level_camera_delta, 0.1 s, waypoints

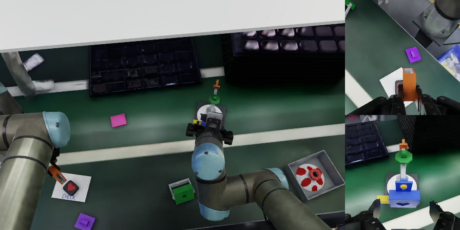R 125 872 373, 15 76 63, 98 -1 -22, 78. L -359 832 220, 20 92 -34, -62 -15 -77, 20. Camera 1024, 0 90 43, 100 0 0

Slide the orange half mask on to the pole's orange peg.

R500500500500501501500 L547456561478486491490
